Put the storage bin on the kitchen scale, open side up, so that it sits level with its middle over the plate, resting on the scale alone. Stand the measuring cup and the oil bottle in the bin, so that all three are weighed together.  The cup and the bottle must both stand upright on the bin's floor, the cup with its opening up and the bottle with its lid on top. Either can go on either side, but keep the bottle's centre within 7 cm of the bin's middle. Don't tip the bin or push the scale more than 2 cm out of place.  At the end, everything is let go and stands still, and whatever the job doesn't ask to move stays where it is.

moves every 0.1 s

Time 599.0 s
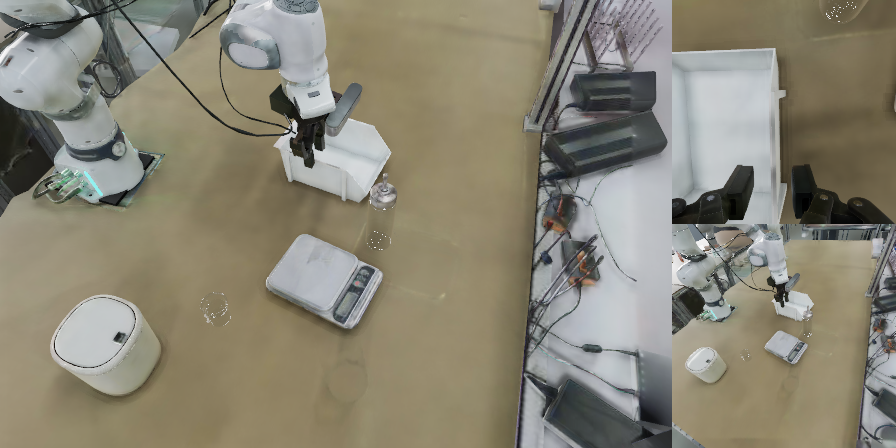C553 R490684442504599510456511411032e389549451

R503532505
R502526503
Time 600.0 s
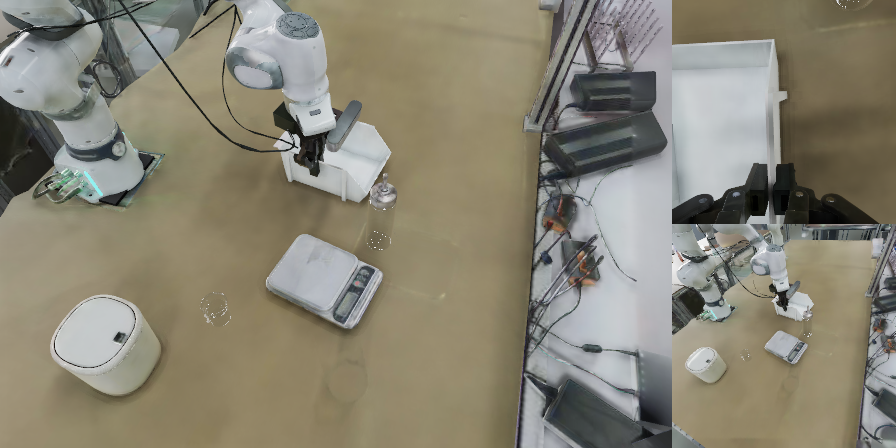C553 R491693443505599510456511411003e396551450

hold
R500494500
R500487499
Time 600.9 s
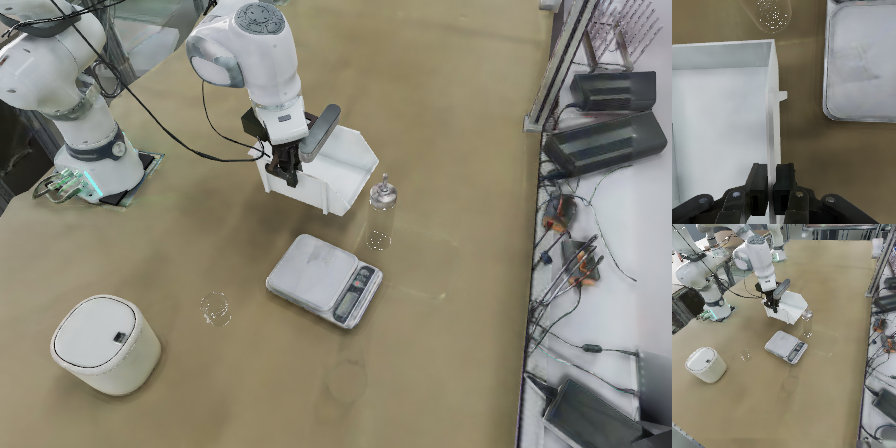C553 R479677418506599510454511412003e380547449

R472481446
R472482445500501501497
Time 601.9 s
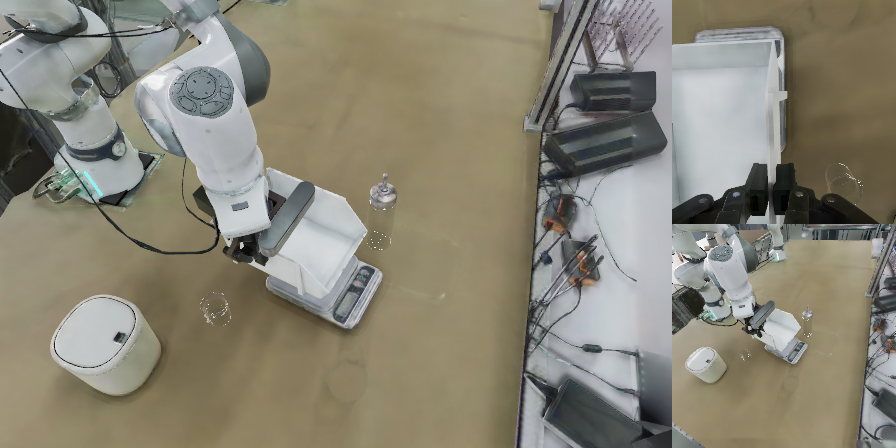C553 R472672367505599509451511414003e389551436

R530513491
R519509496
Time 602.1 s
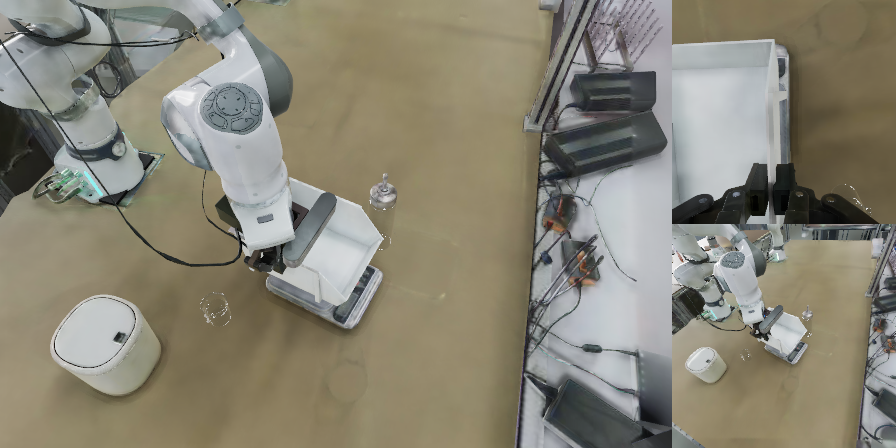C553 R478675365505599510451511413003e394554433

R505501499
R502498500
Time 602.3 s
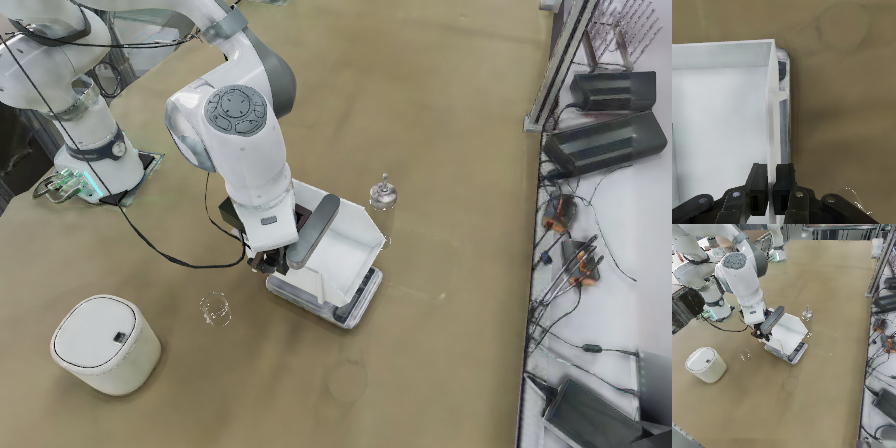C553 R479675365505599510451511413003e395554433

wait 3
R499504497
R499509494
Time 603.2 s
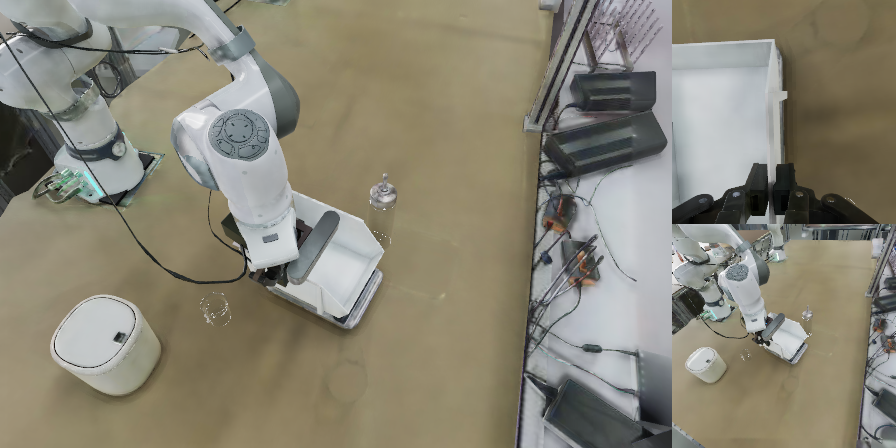C553 R478682363505599510451511414003e399557431

R500506500
R500502499
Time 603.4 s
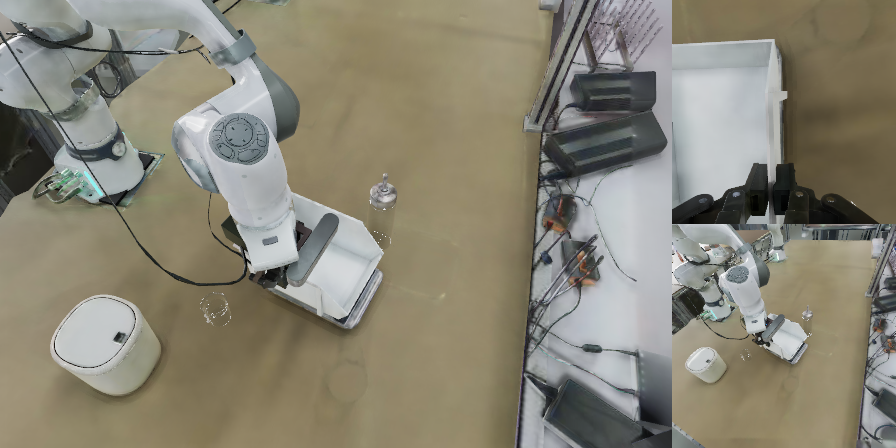C553 R478683363505599510451511414003e399557430

hold
hold
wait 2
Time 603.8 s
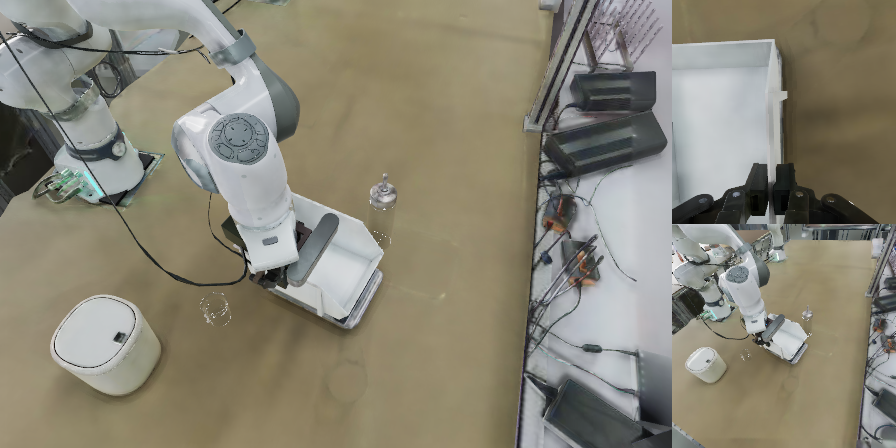C553 R478683363505599510451511414003e399557430

R500501500500501500530
R500501500500501500530
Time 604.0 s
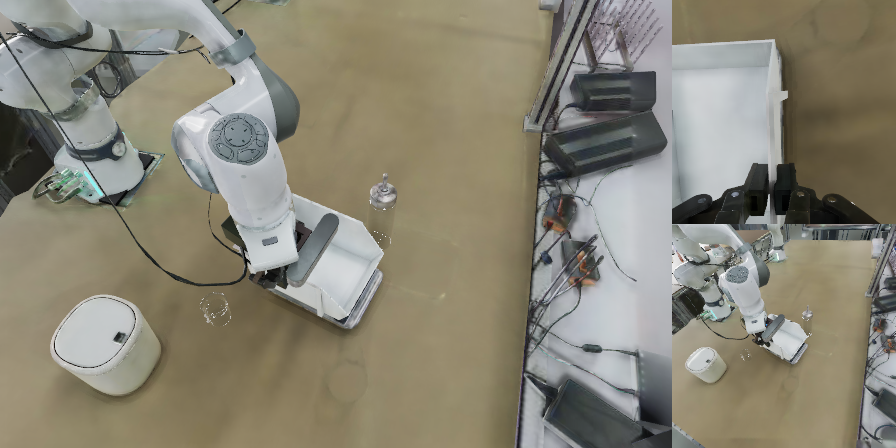C553 R478683363505599510451511414008e399557430

R500494499500500500528
R499488499500500500521
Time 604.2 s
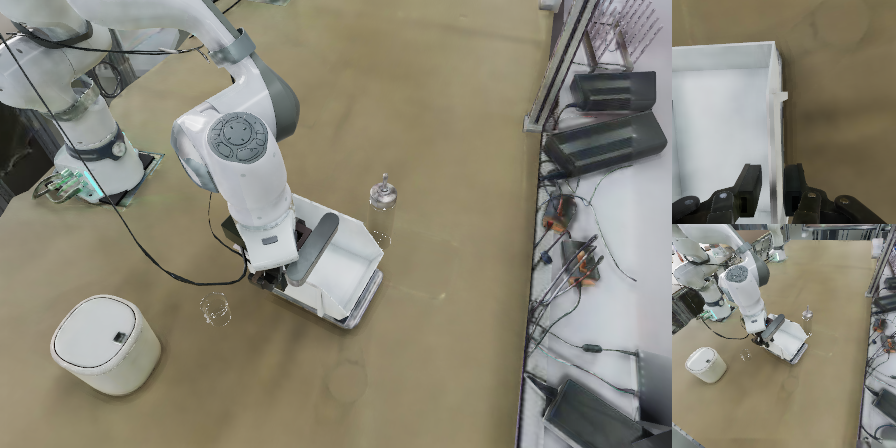C553 R479682363506599510451512414022e398557431

R494476497500500500514
R488471496500500501507
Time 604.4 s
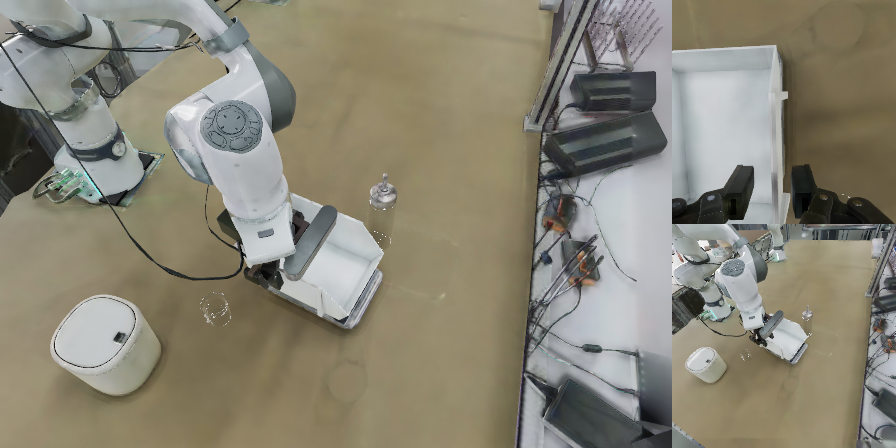C553 R477676362506599510451512414032e396555432

R474476494499492501532
R464485494497484501532
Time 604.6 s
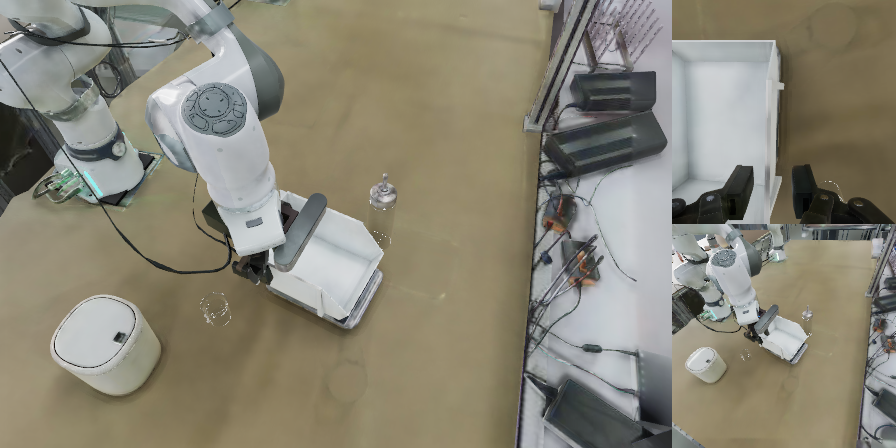C553 R472671361505599509459511410036e391553433

R450500493496479501532
R444506493495476501525
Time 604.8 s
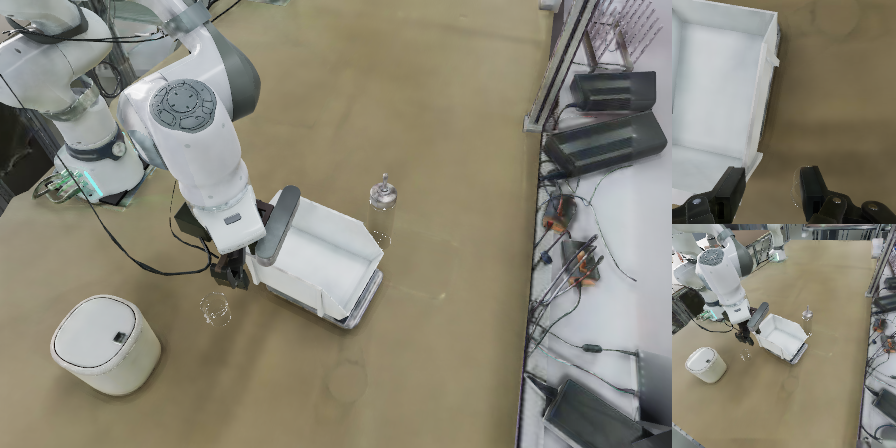C553 R461671360503600507475508404049e386550435

R450520494496475501518
R459530494496476501511
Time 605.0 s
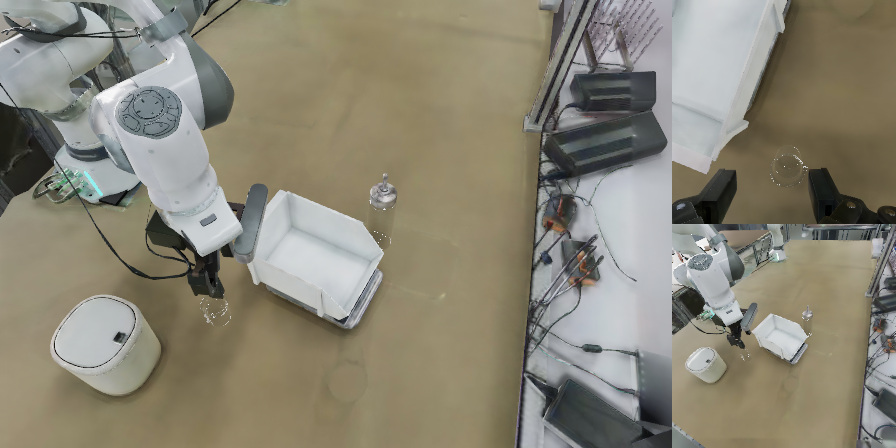C553 R451675359501600505493505400062e382549436

R473538496496478501505
R479539496496481500500
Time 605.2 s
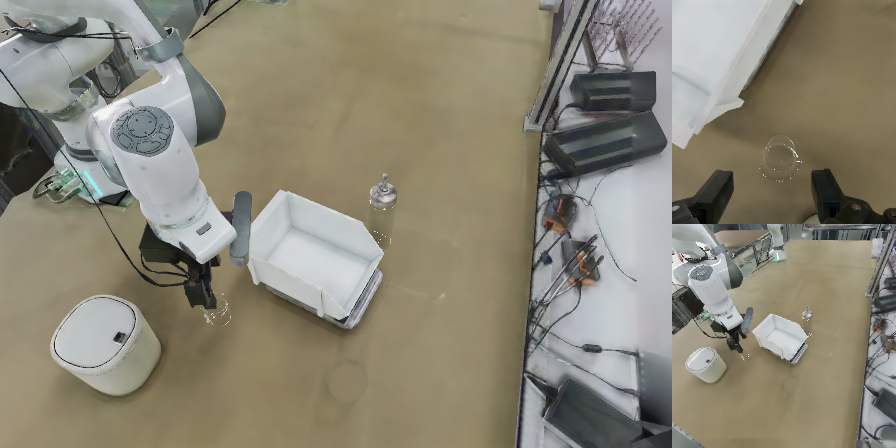C553 R446683358500600502509502400064e382549435

R487528497497487500500
R492518497498492500500
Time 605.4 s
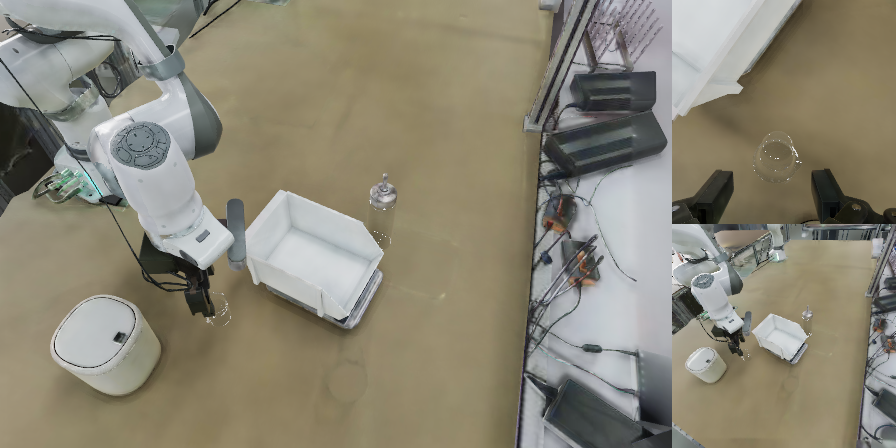C553 R443689358500600500518500402064e384550434

R498506498499497500500
R499502499
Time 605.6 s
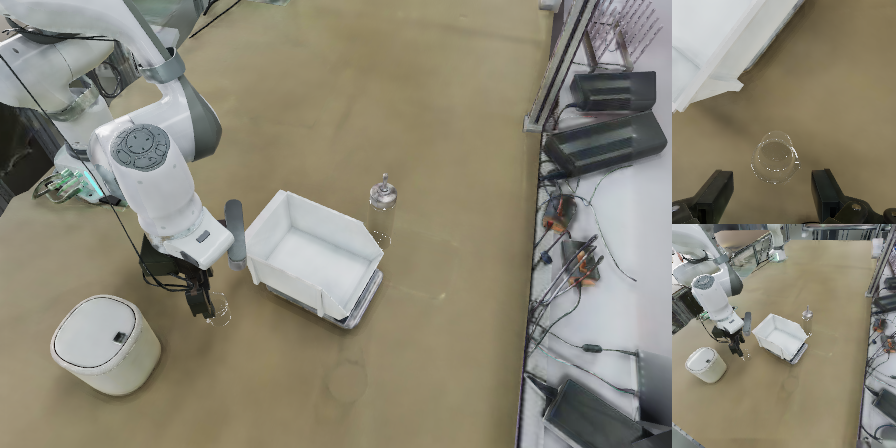C553 R443690358500600500519500402064e384550434

hold
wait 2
R501509500
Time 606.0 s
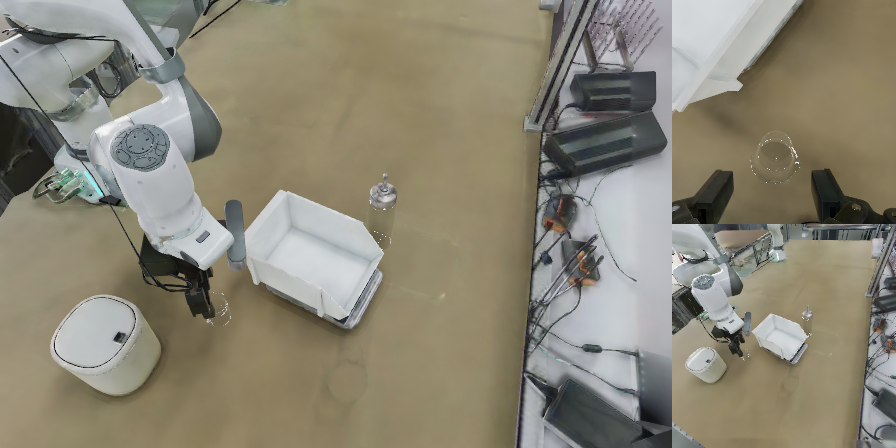C553 R443690358500600500519500402064e384550434

R502517501
R503528501
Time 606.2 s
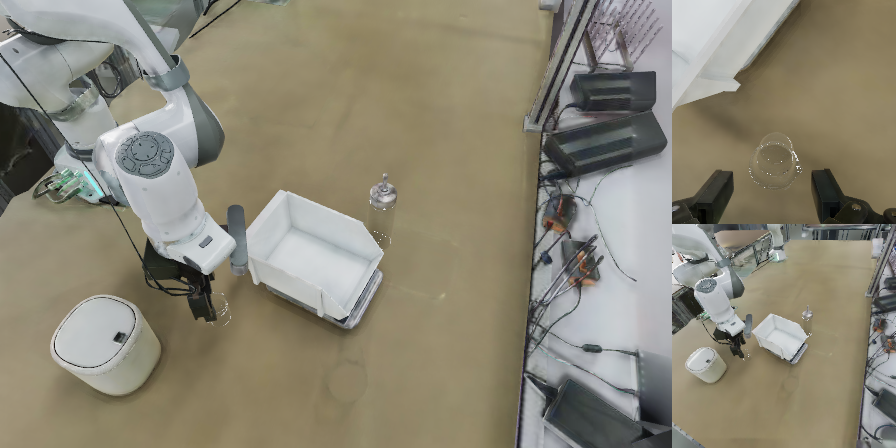C553 R443694358500600500519500402064e387552432

R502531501
R501525500
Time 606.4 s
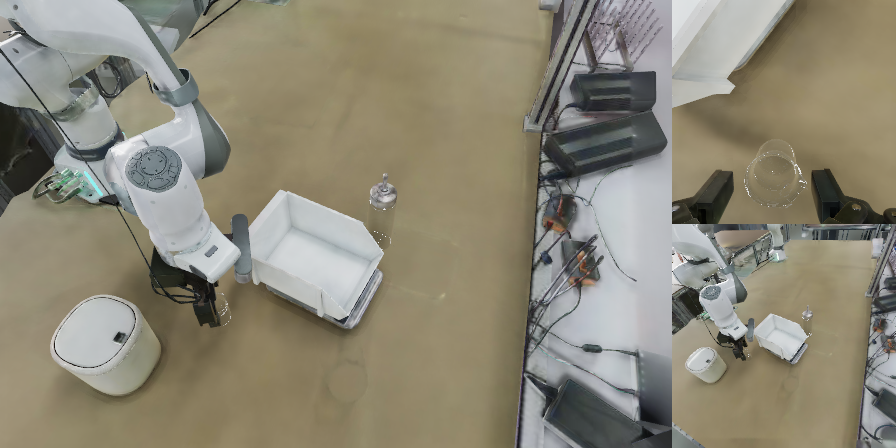C553 R443701358500600500519500402064e390554430

R501517500
R501506500500500500460
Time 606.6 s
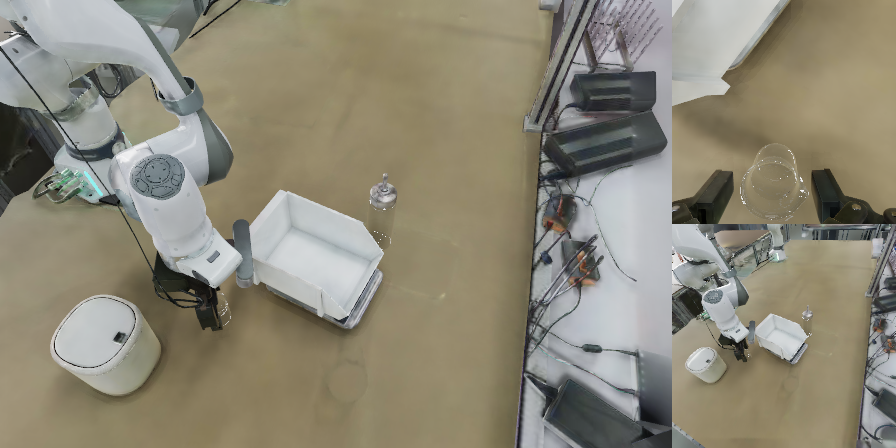C553 R443703358500600500519500402063e392555429

R500503500500500500460
R500501499500500500460
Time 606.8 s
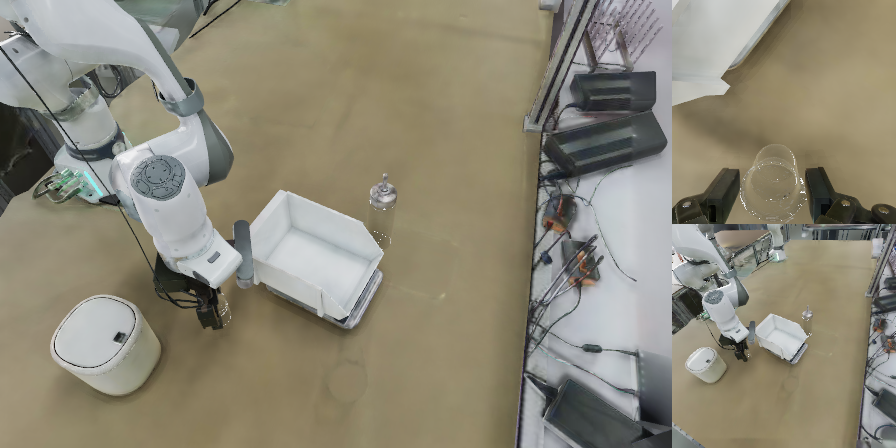C553 R443703358500600500519500402053e392555428

R500501499500500500460
R500501500500500500460
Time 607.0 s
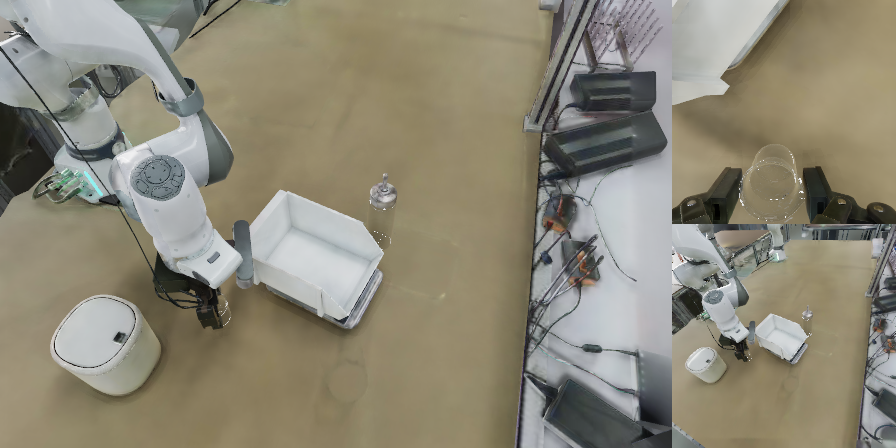C553 R443703358500600500519500402051e392555428

R500501500500500500460
R500494500500500500460
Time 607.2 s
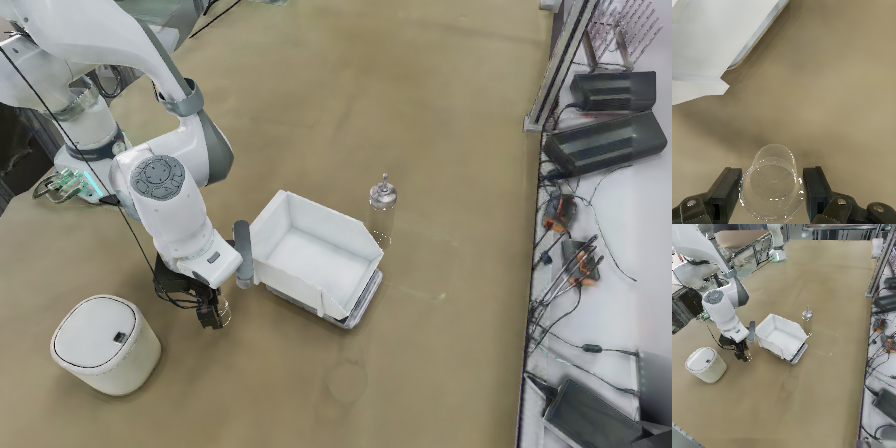C553 R443703358500600500519500402051e392555429

R500486500
R500465500
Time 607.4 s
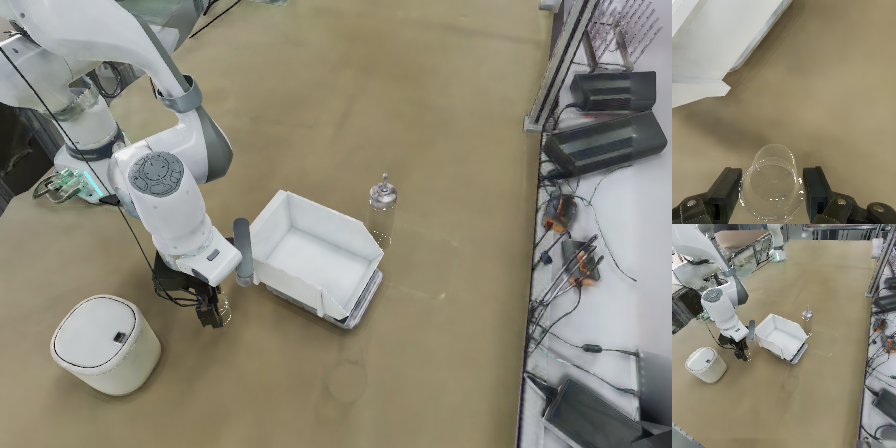C553 R444700358501600499519499402051e390553430

R499449501
R503436503
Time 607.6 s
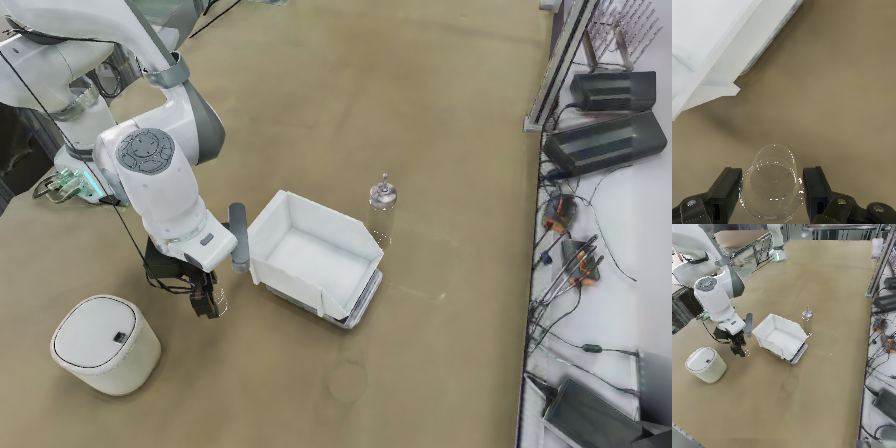C553 R444688358501600499519499402051e384550434

R507434504
R522441508501497501490
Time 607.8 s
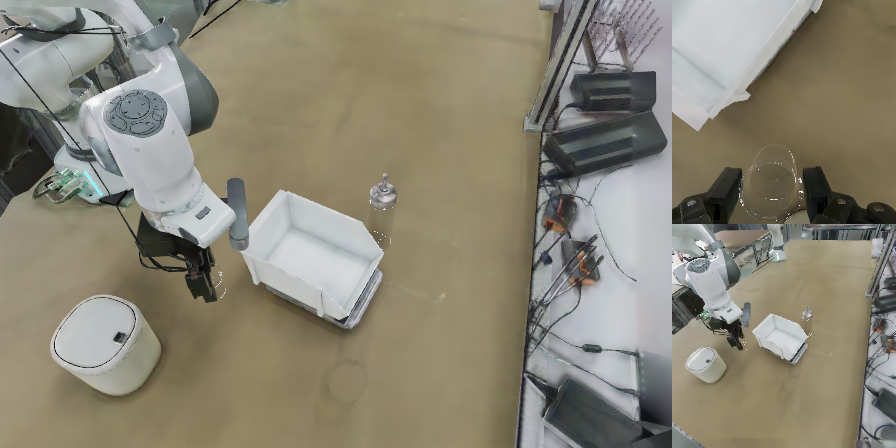C553 R447675358501600500520499402051e378548439

R534449511501494501490
R551467515500492501490
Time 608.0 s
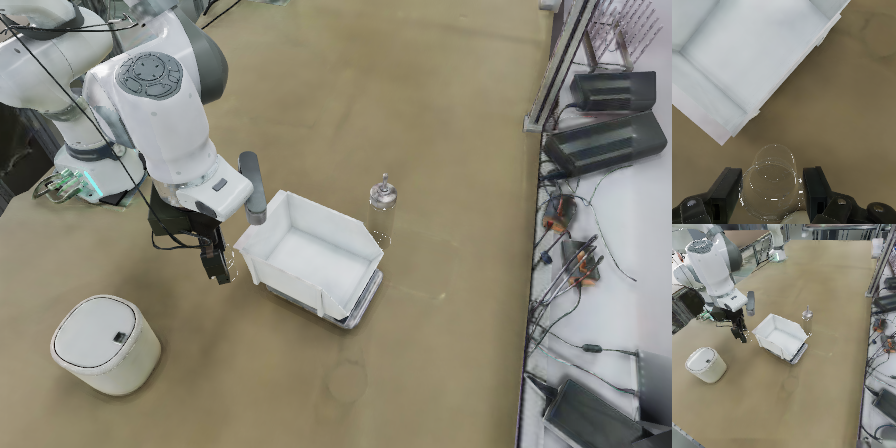C553 R456665361501600500525500403051e378547440

R559477516500492501490
R563491517500491501490
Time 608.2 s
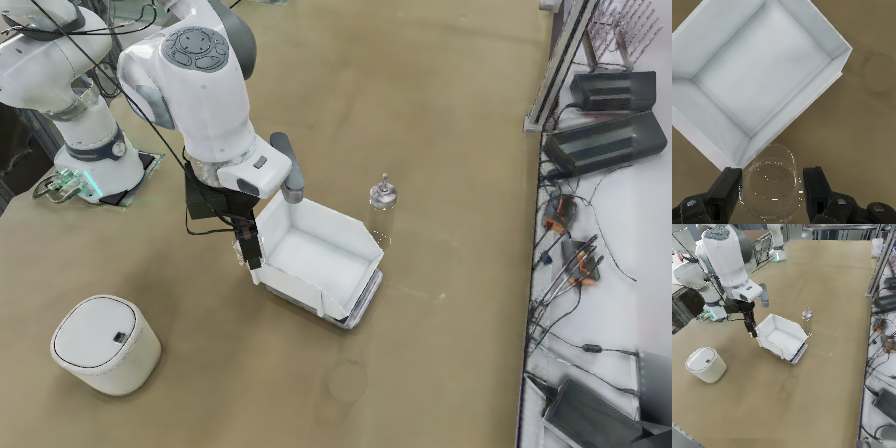C553 R469661365500600499532499405051e383549439

R564496517501491501490
R557502515501492501490
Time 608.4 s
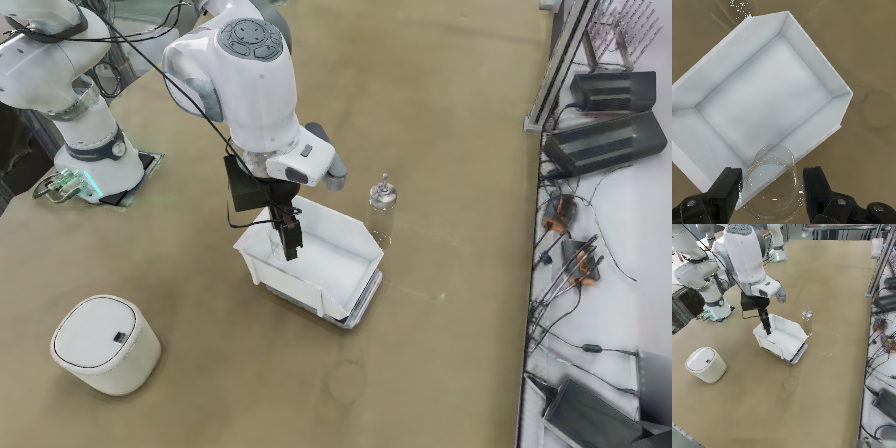C553 R482662369500600500538500408051e391552437

R551504513501493500490
R534504508500496500490
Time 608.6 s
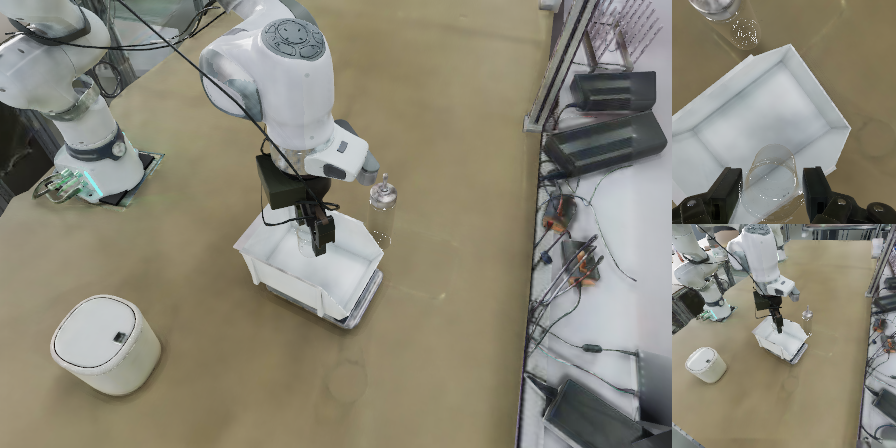C553 R492663371500600500543500410051e397554436

R520501505500498500490
R506498501
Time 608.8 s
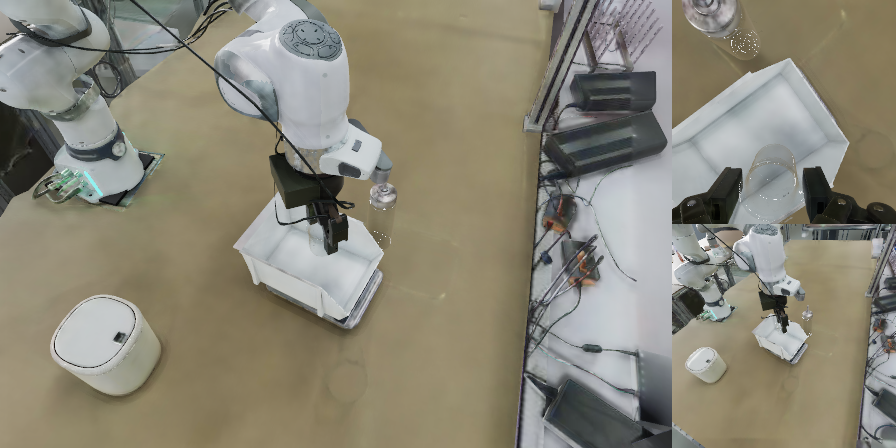C553 R495664372500600500544500410051e399556435

R501498500
hold
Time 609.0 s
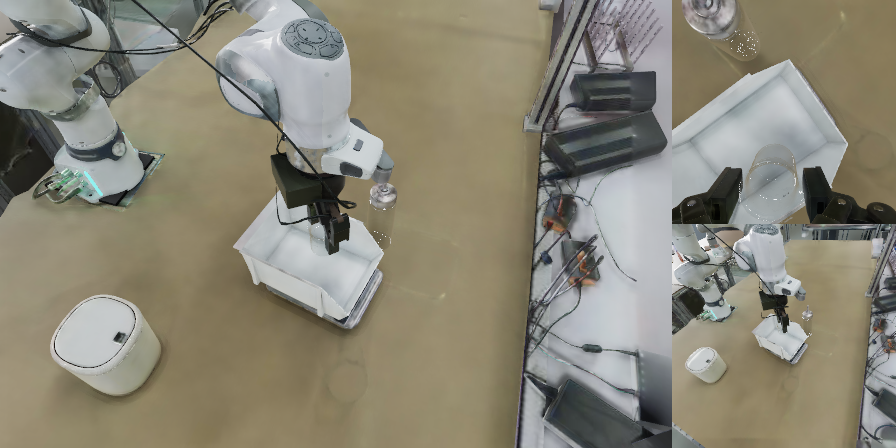C553 R495664372500600500544500410051e399556435

hold
hold
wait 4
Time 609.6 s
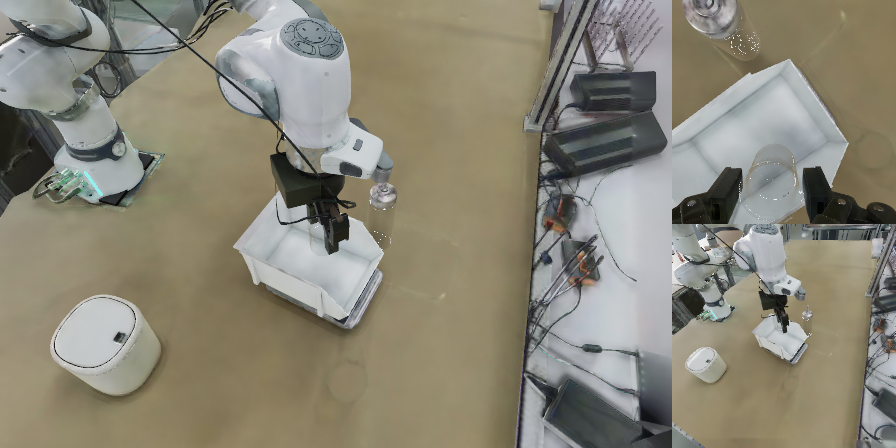C553 R495663372500600500544500410051e399556435

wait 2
R503506501
R506513501
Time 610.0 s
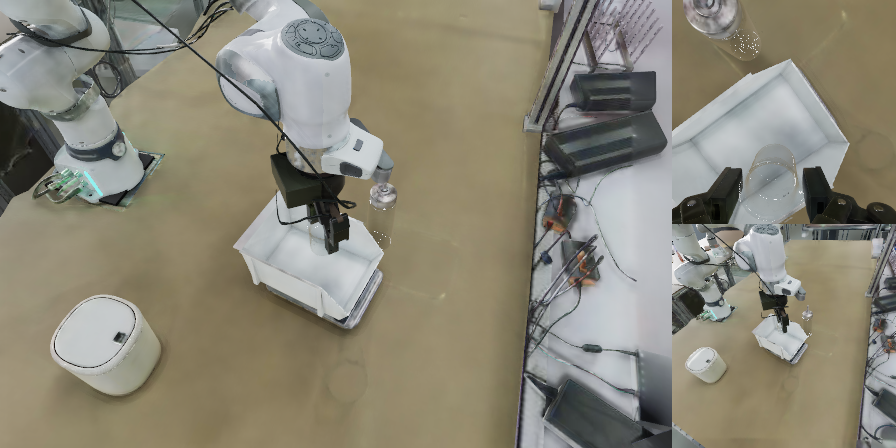C553 R496664372500600500544500410051e400556435

R512528502
R515538501
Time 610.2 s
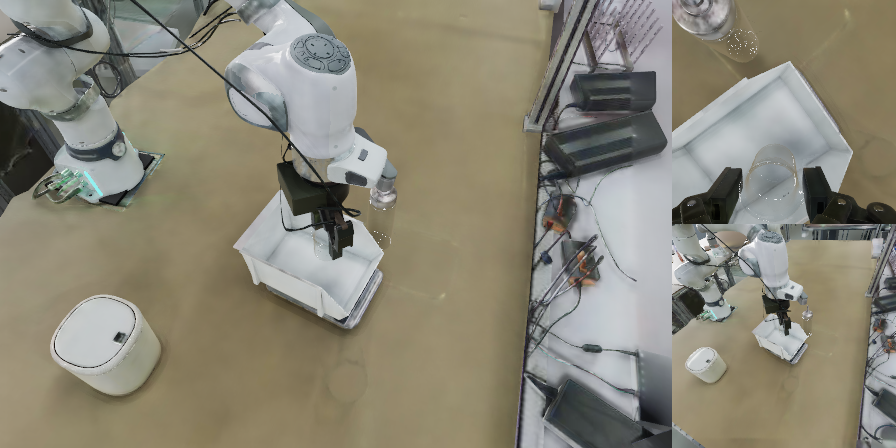C553 R498671373500600500544500410051e403558434

R511544501
R505545500
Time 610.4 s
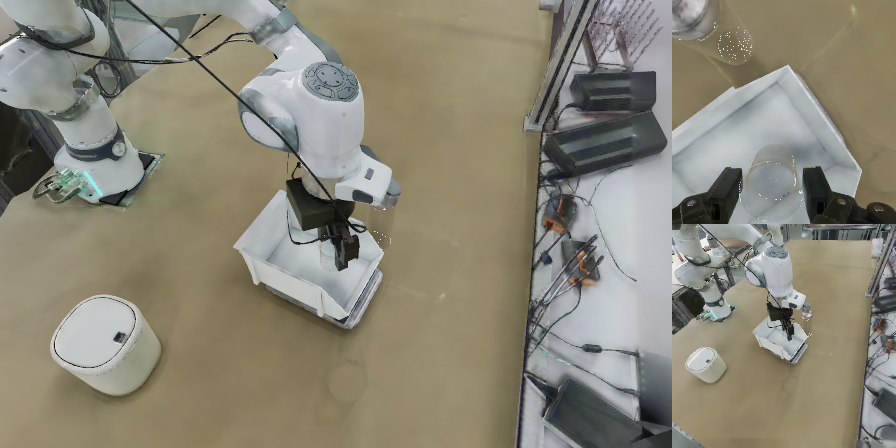C553 R499680373499600500544500410051e407561432

R501537500
R501530500
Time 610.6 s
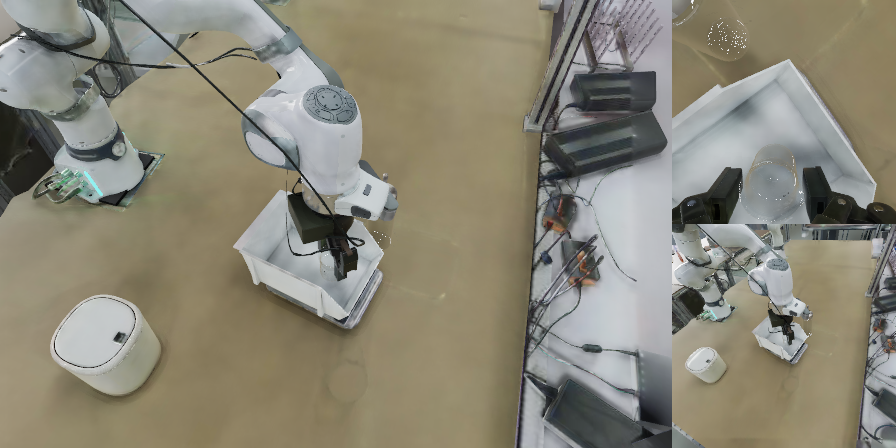C553 R499688373499600500544500410051e410563431

R502519500
R501514500
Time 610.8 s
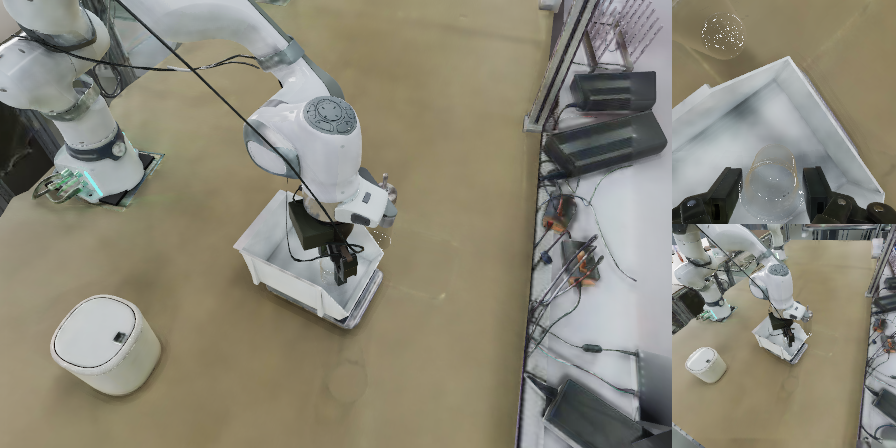C553 R499692373499600500544500410051e411565430

R501507500
R501503500
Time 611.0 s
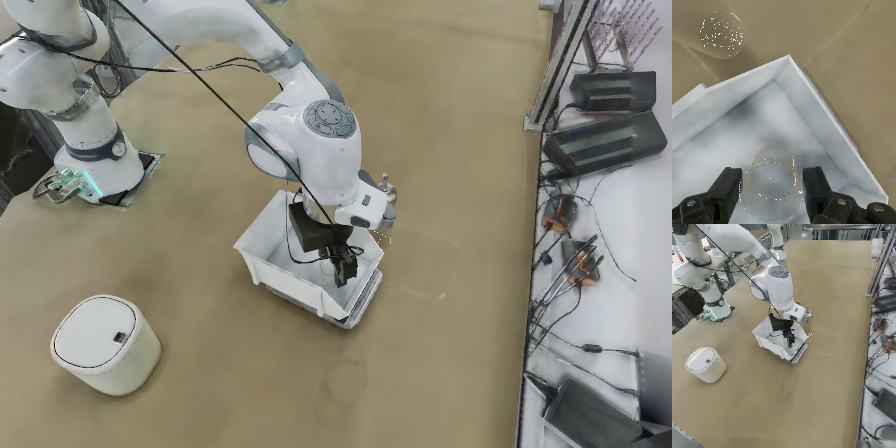C553 R499692373500600500544500410051e411565430

hold
R502501500
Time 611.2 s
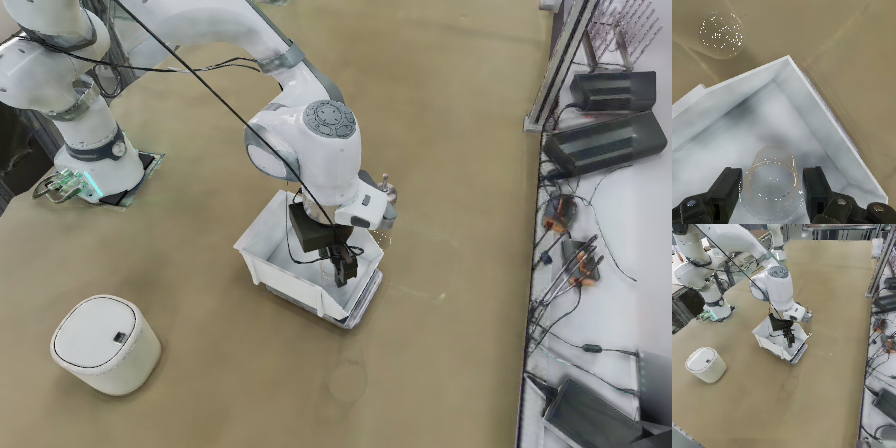C553 R499692373500600500544500410051e411565430

hold
R501502500500500500514
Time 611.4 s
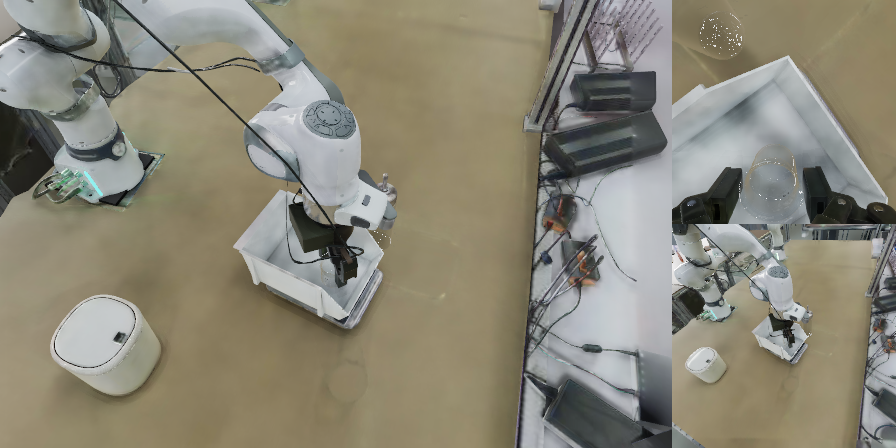C553 R499692373500600500544500410051e411565430

R501502500500500500514
R501496500500500500514
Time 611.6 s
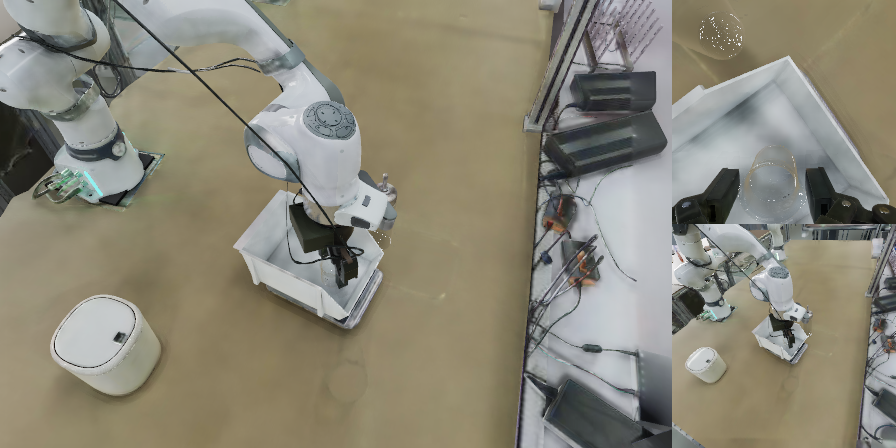C553 R500693373500600500544500410059e411565430

R500488500500500500509
R501470503
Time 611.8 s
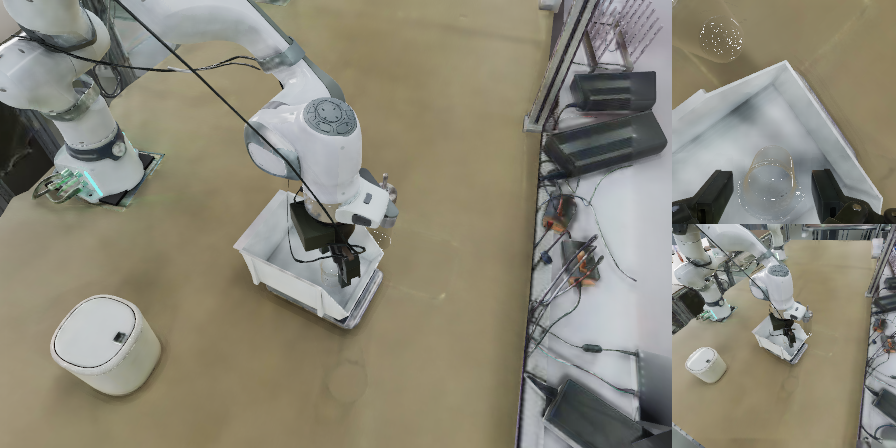C553 R500690373501600500544500410065e410564430

R501460506
R510453516
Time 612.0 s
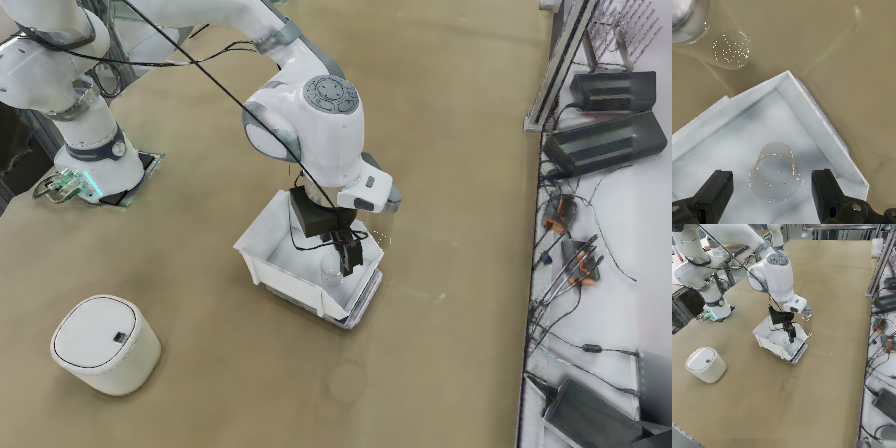C553 R502681374501600500544500410065e408562432

R516452524
R523454532
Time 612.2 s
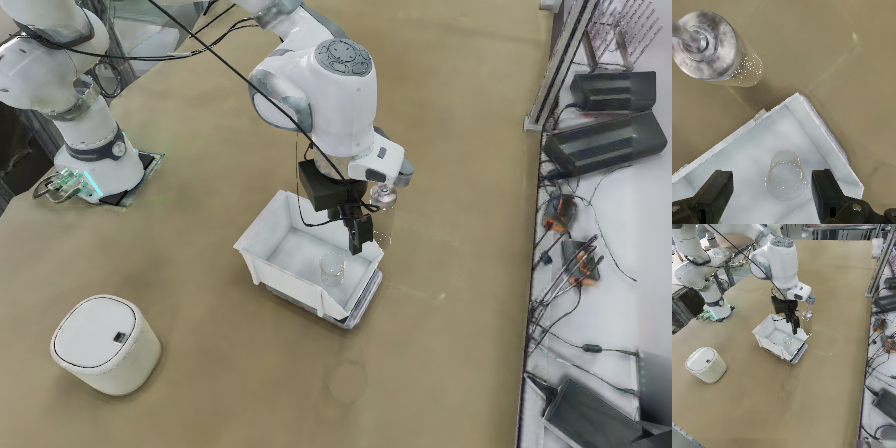C553 R506671381501600500544500410065e406560435

R523455532
R525460533
